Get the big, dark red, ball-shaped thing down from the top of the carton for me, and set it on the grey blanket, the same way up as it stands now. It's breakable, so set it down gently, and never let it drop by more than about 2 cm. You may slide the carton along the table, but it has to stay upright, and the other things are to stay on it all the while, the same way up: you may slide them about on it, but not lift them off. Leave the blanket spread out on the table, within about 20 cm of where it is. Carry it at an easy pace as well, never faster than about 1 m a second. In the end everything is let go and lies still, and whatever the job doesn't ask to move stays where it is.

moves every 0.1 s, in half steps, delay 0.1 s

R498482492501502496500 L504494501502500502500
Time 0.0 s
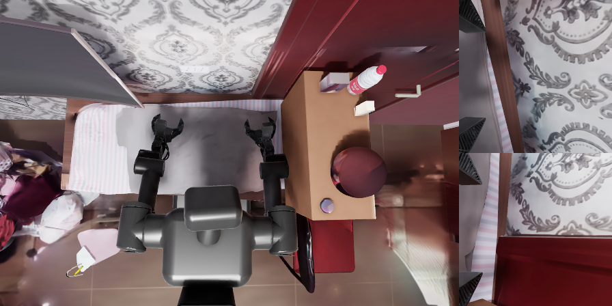C583 R555860335489557581599502512103e563796201 L445864338516558579598501479103e427797206

R495466485500504492500 L509488502503502505500
R489448476502504489500e524490466 L517480503506504507500e472494502
R486436472503504487500e533488464 L521476504506504507500e464494503
R488446474503502487500 L515480501504506507500
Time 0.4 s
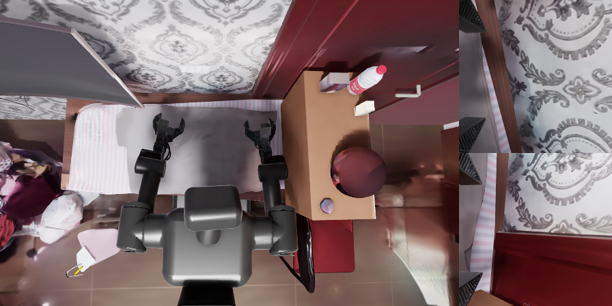C583 R555853332496557582600496508103e564795197 L447862338515557581598505479103e425796206

R484446473506500491500 L521478502503506505500
R489440470506502489500e532484469 L523476503503506504500
R489434468506502489500e539482471 L527474502503506504500e475494507
R487456478505498493500 L515482501e471494510
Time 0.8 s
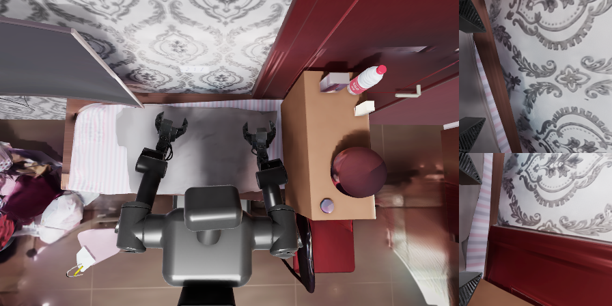C583 R553840327503554584599487505103e569793191 L452857338516556581597508475103e422796206

R487456478505498495500 L518482500501508504500
R492444473507498492500 L526478499498508502500
R491430469511498492500e533480471 L535470501498510502500
R493458477505498495500e531484483 L523478503500508500500
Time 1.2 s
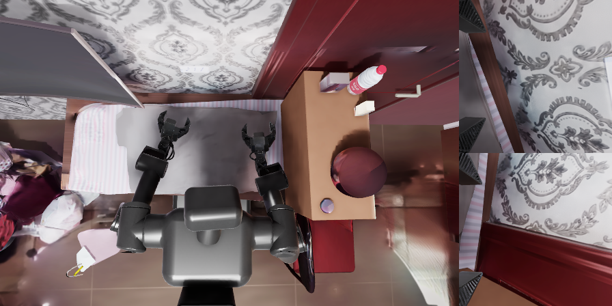C583 R552829323505549587598482505103e572790186 L456854338519557580595510471103e418795208

R493458477505496497495 L525480501498508500491
R494444473509496496495 L530478498496510499491
R495432468511494496500 L543468499495512497493e484496520
R497458478507496496500 L525478501498508498500e485496515
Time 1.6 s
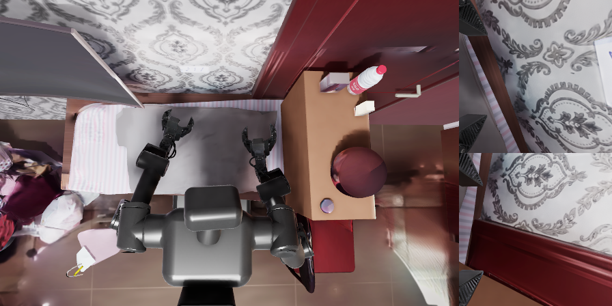C583 R550818318504544590598479506100e577787181 L462850338524559577593508465097e417795210

R502456479508496498500 L527476501498510500494
R502444473510494498500 L536476495494512499494
R501432467512492498500 L546468494493514497495
R501460475508494498500 L531476500497510496500
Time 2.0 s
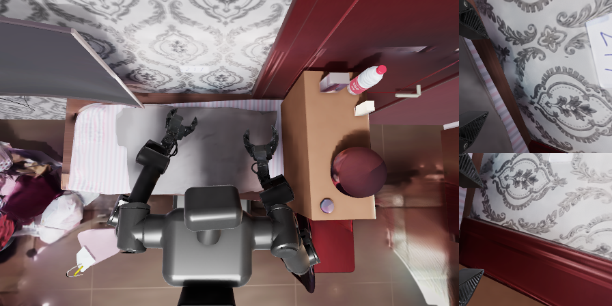C583 R550807314501537593597477508098e582782175 L468846336530562573590506458091e415794213

R505460476508492498495 L532476497495510497494
R508446472510490500495 L541474489491514496494
R509434465512490499495 L551464491491518494495
R507462474506494499500 L531474500495510497500
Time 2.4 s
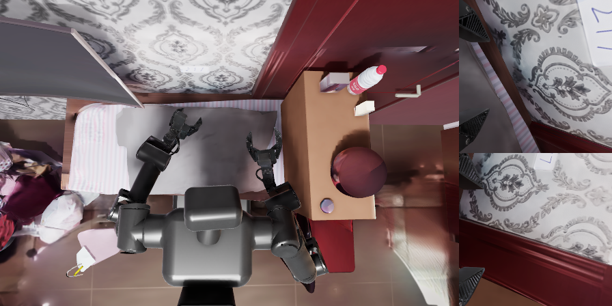C583 R551796309496530595596476512095e586774168 L475842334538565566586501450085e415794218

R509462476506492499500 L532474497495510497494
R512446471508490500500 L547474488491516496494
R519438465510488500500 L557464488491520494495
R515464474506492499500 L536472497495512497500
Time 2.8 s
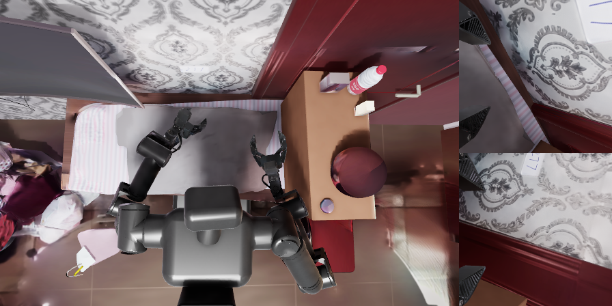C583 R553785304489524597595475517093e589764161 L483838332545568558581495442080e415794224

R521466475506494499494 L536472497495512497494
R521450471508490500494 L548472486491516494495
R529442465508488500495e495426456 L556462486492520493500
R535446464508490498495e491426459 L556462486492520493493
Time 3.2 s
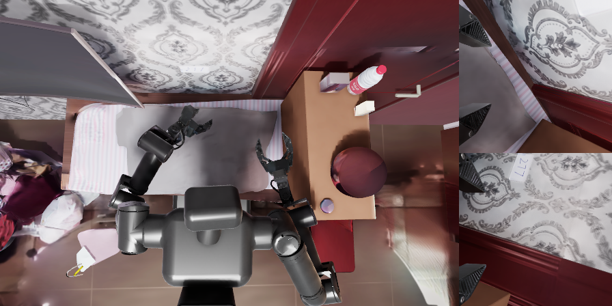C583 R555775299481517597594475523088e589754153 L491833329553570548574489434075e416793231

R539448463505490497500 L556462484493520495494
R540450465506490499500 L554464485493520495495
R544450466505490497500 L556464482493520495492
R548456465504492497500 L554466483493520495493
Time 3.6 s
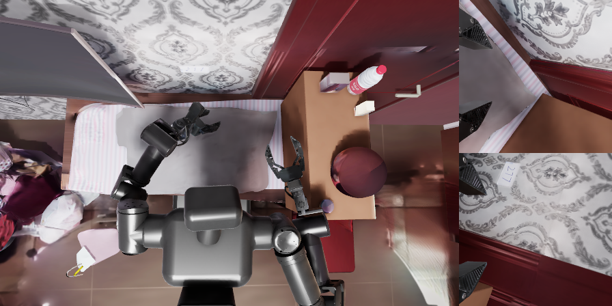C583 R561763292472512595592474530085e586741146 L502827325561570536564482425068e418791240

R550454465503492495500 L556464482495520495495e504480550
R536472478e502448491 L535476491497512496500e496482538
R538474478501496496500e509444496 L527478492498512498500
R539468469499492496500 L536476484498516498500
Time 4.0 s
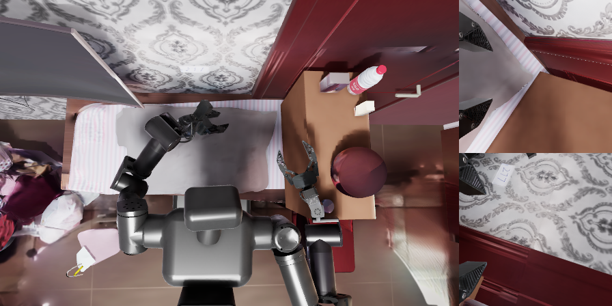C583 R569754286467509594590472534085e582732143 L511821321567569526554477419063e420788248

R552462467499492494500 L548468478498520498500
R536476478499496496500 L536476484498512498500
R541478479499496494500e502454500 L534474487500512498500
R547468472497494495500e502444502 L541472479499516496500e498476537
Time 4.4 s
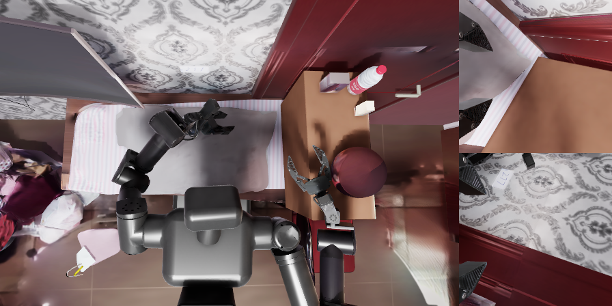C583 R576748281462509592587470539085e582723142 L518816318570569517545475414063e421785254

R558468465496494493500 L548466476499520496500e499470543
R538480478497498495500 L523482493502510500500
R543480479497498495500 L526478488502510500500
R549472471494496493500 L538474478502516498500e505476532
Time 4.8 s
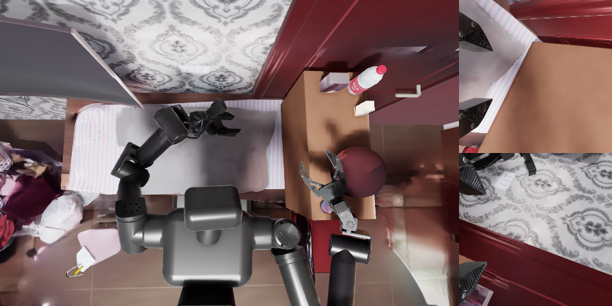C583 R584742276458512590584468543085e582716142 L526812314573568510536474411063e422781260

R565468468494496491500e501456506 L548464474504520497500e504468540
R543482479496498493500e504466507 L525480491504510501500
R545486480494498493500 L524478489504510499500
R552480473492496493500 L534472478504514497500
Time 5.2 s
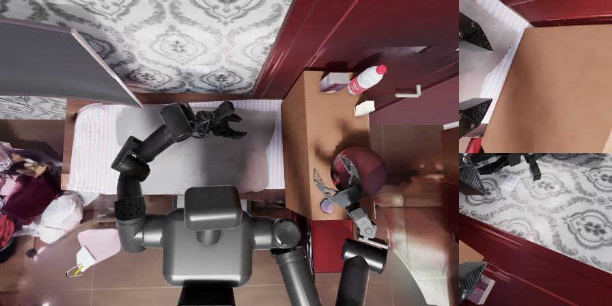C583 R593736270456516588582466547085e582709143 L533806310575566504527475407063e423777265

R567476468492498489500 L544466474505516497500e507468533
R545484480494500493500 L529476484504512499500e500470529
R545486482494500493500 L520480490506510501500
R554486474490496490500 L527474484508512498500
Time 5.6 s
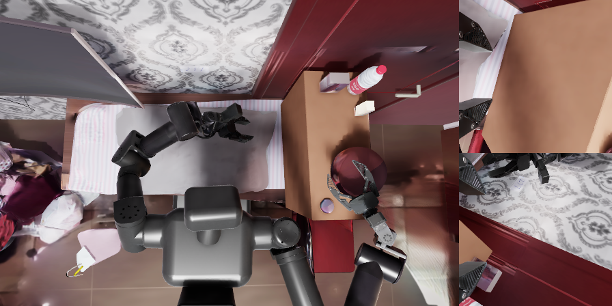C583 R603732265456522587579464550085e583705144 L539801305576565498518477404063e425773270

R569482469489498488500 L539466473507516496500
R547488482492500491500 L529474482505512497500e503472524
R547492482492500491500 L527474484508510498500e501470524
R558494474488498490500 L524476487510510500500
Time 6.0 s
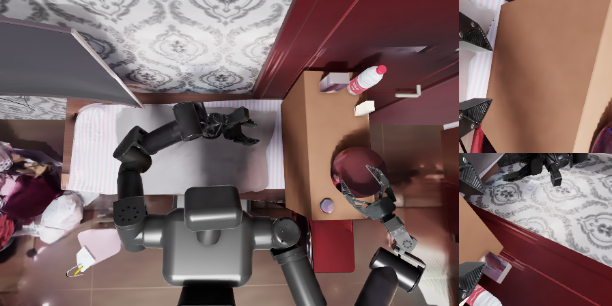C583 R613730260456530584576462553085e585702146 L546796301577564494509481402063e427769273

R571490471485500487500 L534466477512514498500
R548494484490500492500 L526476480507512496500
R548498484490500492500e521500512 L526476480507510496500
R560504475485498489500e528502517 L528472478509512496500
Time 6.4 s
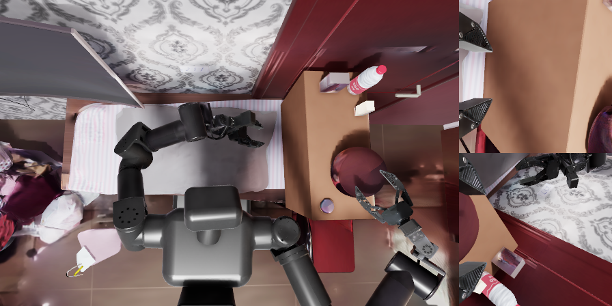C583 R624729255457540581573462558085e589699149 L551791298577563492501486401063e429765277

R574500472485498485500 L535464470513514495500e511468522
R548498486492500489500 L523476481510510498500e504470520
R548506486490498490500 L519476486510510498500
R559516479483496487500 L527472482511510496500
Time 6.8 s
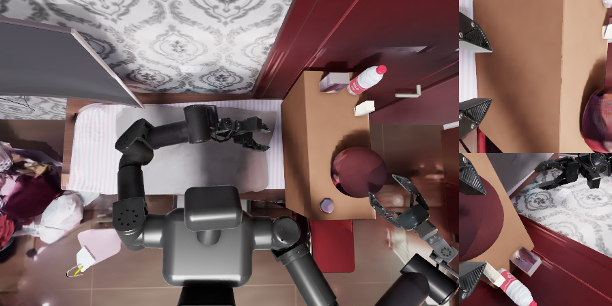C583 R635729251459551576569462562085e594699153 L556786293578561491494493400063e431761280

R571520477480498484500 L533466475513512493500
R544512487488498490500 L522476479507510496500
R543518489486498491500 L519478482507508496500
R554530485481496488500 L525472481509510494500
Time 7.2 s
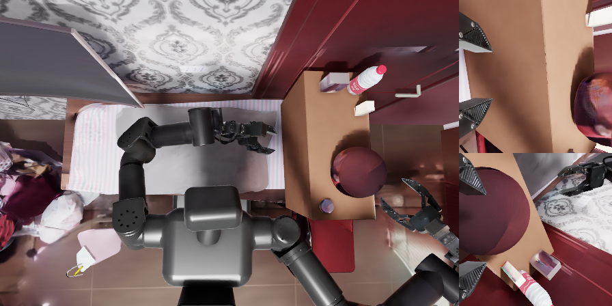C583 R645733247463562569564463568085e600698158 L561781290580559490487500401063e433759281

R560534483479494488500 L527468474511512494500e509474512
R556542486479494488500 L526470476511510494500e507474513
R553550491477492488500 L524472479511508492500
R549552490478492490500 L524474479509508492500
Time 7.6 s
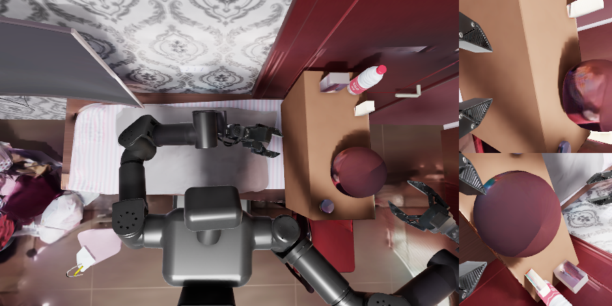C583 R656741243466575557558469575085e608699166 L566775286582556488481507402063e435755283

R542558495478492492500 L521476481507508492500
R534558497481492496500 L519478484505508493500
R526554499483492497500 L515484485503506493500
R522544499485494497500e523502542 L512488487501504496500e499484506
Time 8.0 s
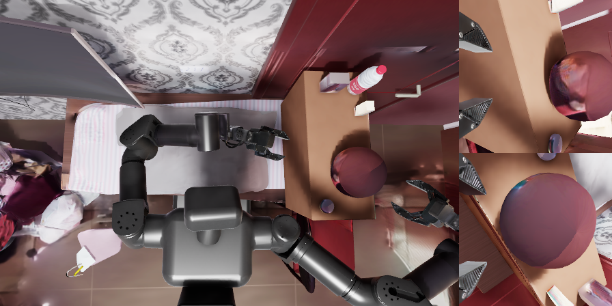C583 R664752242466583544552477583085e615701175 L570770283584552487477513404063e436754284

R514526499491496498500e515492532 L507494492e496482509
R510524498492496500500 L502496502502502500500
R507526496492498500500 L502496502
R506524501494496499500 L504498499500502498500
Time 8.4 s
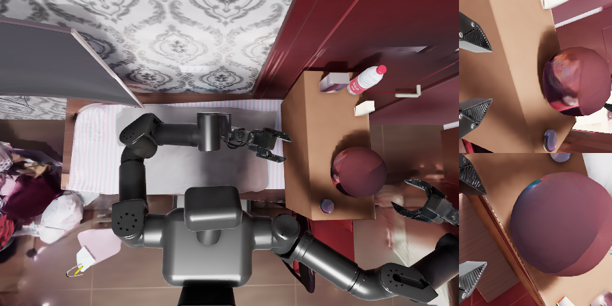C583 R667757242466586537548482586085e618702181 L571768281585551485475514404063e436752285

R506518499494498499500 L504498497
R506518501494498501500 L504498497
R504516499 L504498497500500498500e495488505
R504516501496498499500e506492521 L504498497e493486506
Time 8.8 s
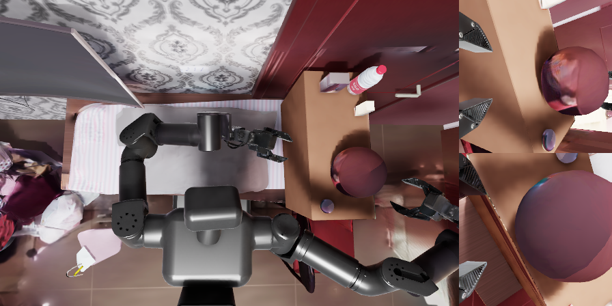C583 R668761242465588533547485587085e620703183 L572767281585549484474514404063e436752285

R504514499e505490522 L500502502
R503514495494498499500
R501506496
hold
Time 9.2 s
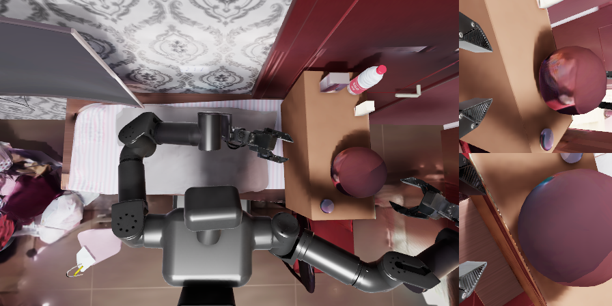C583 R668763242466589531546487588085e620702186 L572767280586549484474514404063e436750286

hold
hold
R495510505503500504500 L504502499500502498500
R490520510506500507500 L505504497
R481534516510498510500 L509510496
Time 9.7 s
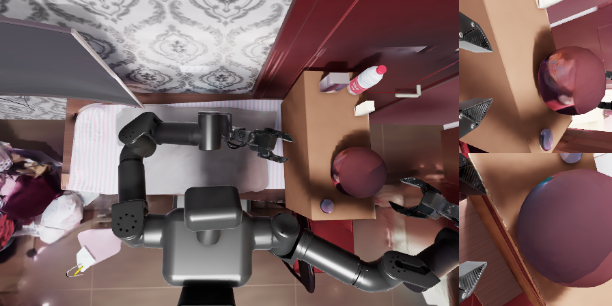C583 R668764242464588532546487588085e621703186 L573767280586548484474514404063e436750285

R477540519513498512500 L513510495500500498500
R472542520511498512500 L519510494
R470540521508498511500 L521512494
R464532522506498507500 L523512491500500498500e513496501
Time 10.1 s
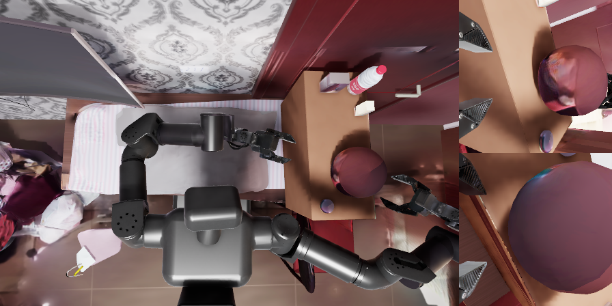C583 R663772246458583538546484587085e622707186 L575769280586548484474514404063e438751285

R462524524503500505500 L525512491e513494501
R466512515 L523514493500502498500
R473506508 L525510493
R479500506500498500500 L523512493
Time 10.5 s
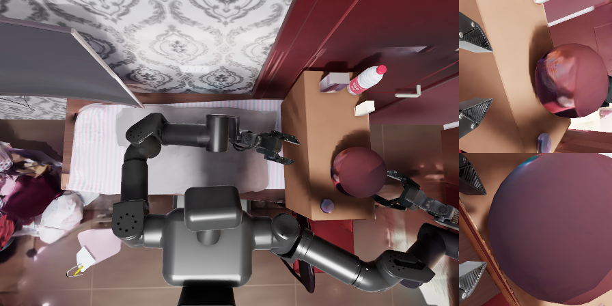C583 R657776250455580540546483587085e621706185 L580771279587546484474514404063e441751285

R481500506 L523510491
R476500511500496502500 L521510492
R468500515501496504500 L519508494
R457500519503494504500 L515506495e509490504
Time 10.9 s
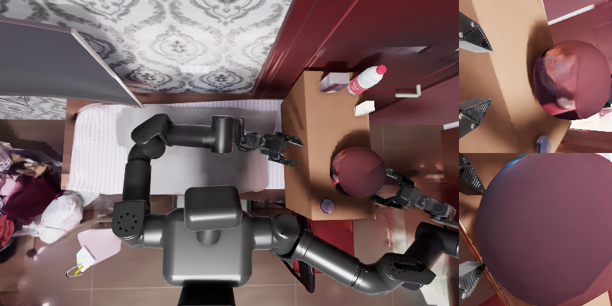C583 R653776252454580539545483588085e620704183 L584773278587546483474514405063e445752285

R454500522503494504500 L513504495e507486505
R451500520501494506500 L510504498
R452498522501494506500 L510502498
R454498522503494504500 L507500496
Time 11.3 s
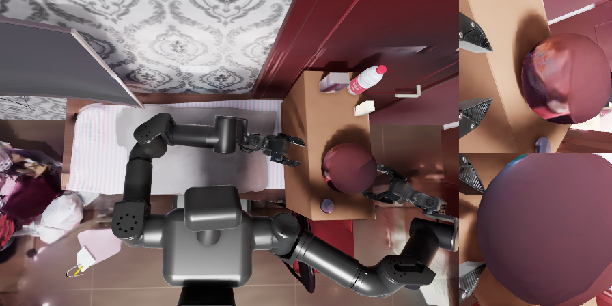C583 R644776256451578539543483589085e619702182 L587774277587546483474514404063e446751285

R455498522503494504500 L506500499
R470498512
R474498512 Le499486504
R476498511500498502500 L502500498e497484507
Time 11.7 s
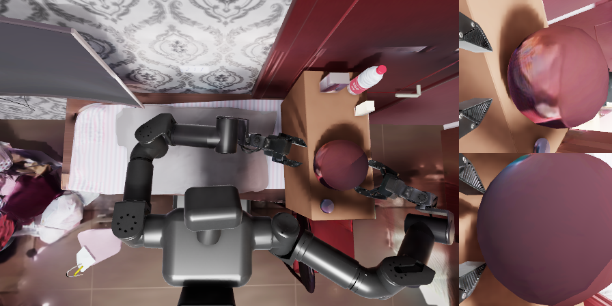C583 R637776260448577538541483590085e618700182 L588774277587546483474514404063e447750285

R474498512 L500500502
R480500510500496502500
R485500507
R487500507
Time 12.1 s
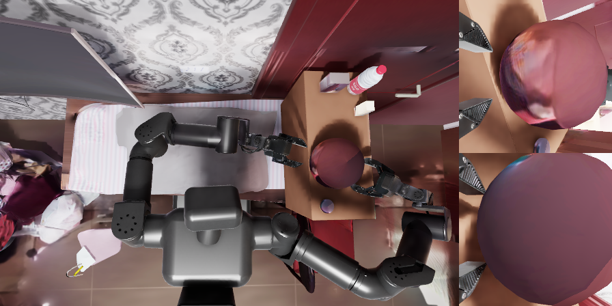C583 R634775262447576537540483590085e618699182 L588775277587546483474514405063e447749286

R483500508502498502500
R481498508
R483498506
R489498504 Le497486505
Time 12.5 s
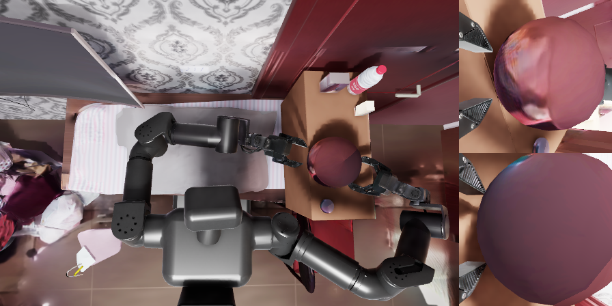C583 R631776263446575538539483590085e618699182 L588774276587546483474514405063e447748286

R494500501 Le497486505
hold
hold
hold
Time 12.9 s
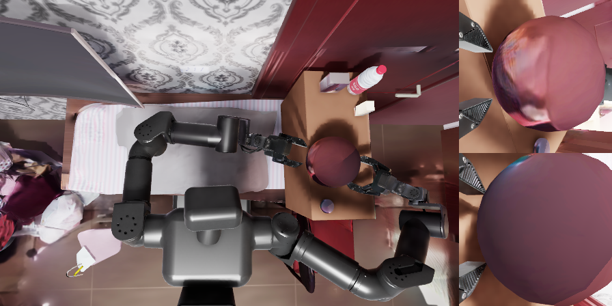C583 R630775263446575537539483591085e617699181 L588774277587546483474514405063e447747286

hold
R498498500 L509496496
R500496498 L519494492
R498496500 L522492489
R496496501 L520490490
R491496504 L518484490
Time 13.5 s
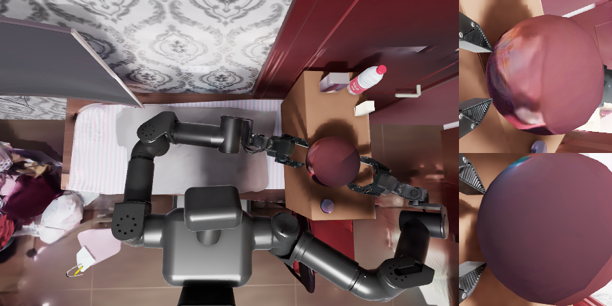C583 R630775263446575538539483590085e617698181 L590774276587547484474514404063e450746286

R487494507 L519478486
R485494507 L518476486
R485490505501496504495 L514472487501502494500
R485486505501494504495 L511466485501502494500
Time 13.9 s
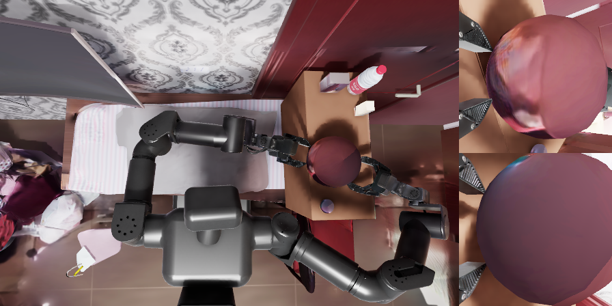C583 R631775263448576538540483590086e617697180 L592775277586548484475513404064e452744287

R485478505503494504495 L511458485499502494500
R485474505502496502505 L512452487501504494500
R487482505 L514458487501504494500
R485492505 L514468487501502494500
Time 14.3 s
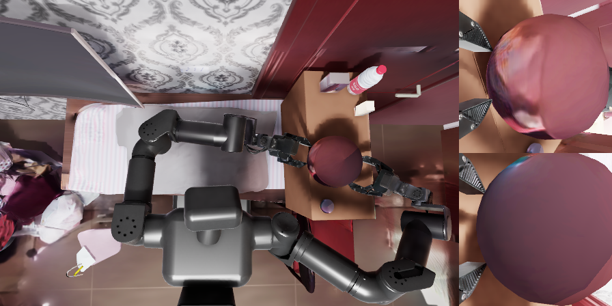C583 R631771263447576538540483590086e616697180 L592772277586548484475513404064e452742287

R485498505501494504500 L512478487501502494500e506500499
R485498505501494504500 L512478487501502494500
R485498505503494504500 L512476487499502494500
R485498505 L512474487501504494500
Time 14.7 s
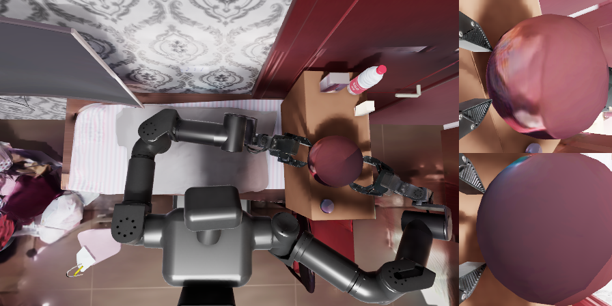C583 R631771263447576538540483590086e616696180 L592771277586549484475513404064e452741288

R485498505 L512476487501504494500
R485498505 L512476487501502494500
R485498505 L512478487501502494500
R485498505 L512478487501502494500
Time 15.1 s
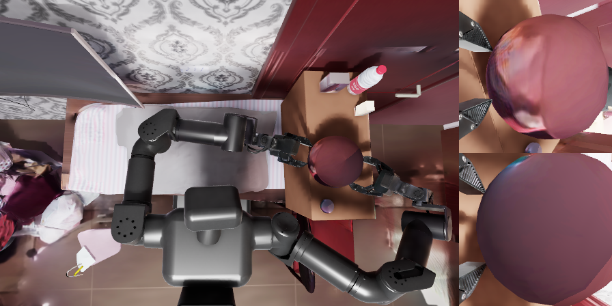C583 R631771263447576538540483590086e616696180 L592771277586549484475513404064e452740288

R485498505 L512478487501502494500
R485498505 L512478487501502494500
R485496507 L512476487501502494500
R475488505500498502500 L503470487499504494500
R466482505500498500500 L493462487499504494500
R447470503502500498500 L477450488501506494500
R435466501500502498500 L467442489500508492500
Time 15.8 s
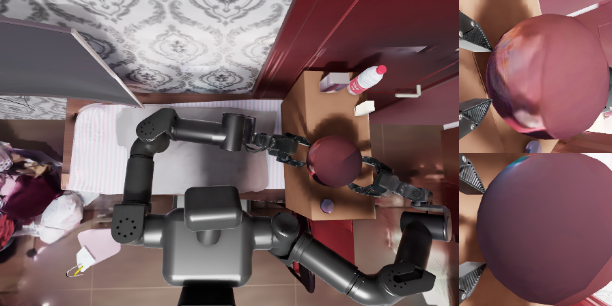C583 R628769263449577538541483590086e613693178 L589769277586549484474513404064e449739288

R422464498500502498500 L454442487501510494500
R416466497500502498500 L446446487501512496500
R424470498500502500500 L454452487501510496500
R422476496500502502500e454476467 L454458487499510496500
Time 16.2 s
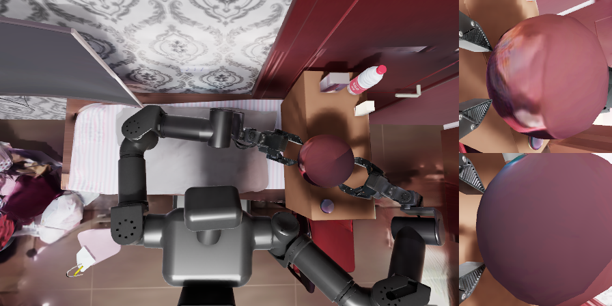C583 R617763262454579540546483587086e604684172 L579763277585549480470513406064e440736290

R413480496500504502500e447478464 L446464487500512498500
R412478498502502502500 L445464489502512498500
R411484496505504503500 L444470487502512498500
R409492493503506505500 L442478486502514500500
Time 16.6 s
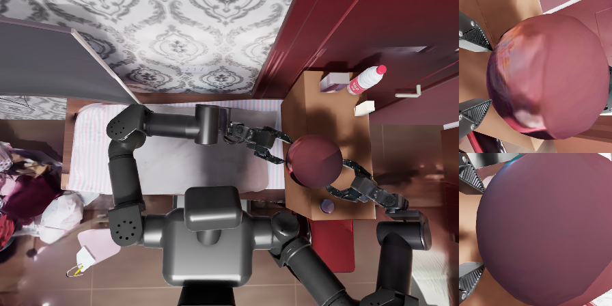C583 R605760260457580542551483585085e593678166 L567760278583550475464513407064e430733289

R410494492503506505500 L444482487502516500500
R412504490505508505500 L448490488504516501500
R414512488506510507500e442508459 L450502486505518503500
R416516487504510509500e446516458 L454506485505518503500
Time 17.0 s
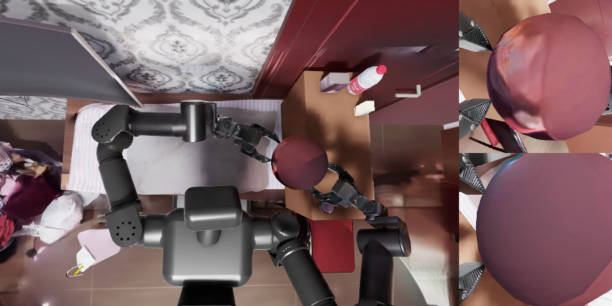C583 R591761257460579547558482580085e581675160 L555760278579554469456513411064e421730288

R422522488506512509500 L460518486505520503500
R423532485508514509500 L464530485505522505500
R427534485508514511500 L468534484503522505500
R436540487508516511500 L479540486503524505500
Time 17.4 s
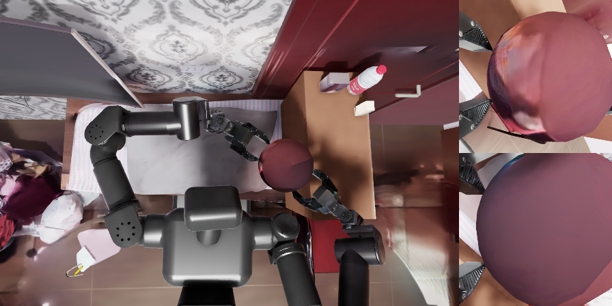C583 R579768254463576553567482572085e570678153 L546766279572559463445514417064e416730287

R442548488508518511500 L485546487503526505500
R453536491508516509500e479498498 L495538485503520505500
R458536495508516509500e493490506 L499542486503518504500
R459552488504518507500 L503552483505524503500e532528506
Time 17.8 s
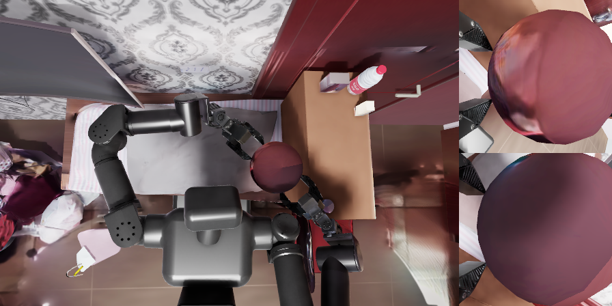C583 R571778250468573561576481563084e564681149 L542776280563564457435514426064e418731287

R466536493504512509500 L504540481501518504500
R469534498506514509500e528502504 L508540482501516504500
R471548498507516505500e544506505 L511550485505522503500
R468542492504514507500 L508546478503520504500
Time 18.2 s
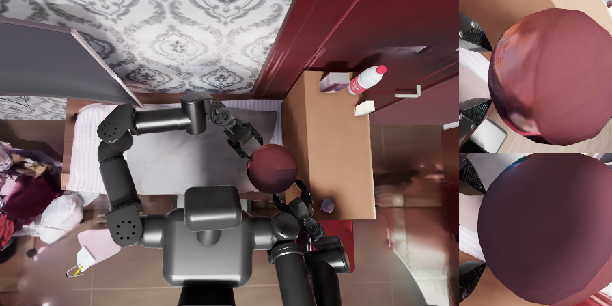C583 R568788248474571565582481553084e566682149 L541786281556568453427515434064e422735288

R472544496502514508500 L510548480502518502500
R475554499503516505500e565538499 L513554483504520501500
R474552501505514505500e575538505 L510560481503520504500
R473556498503514505500 L510562480501520504500e544538495
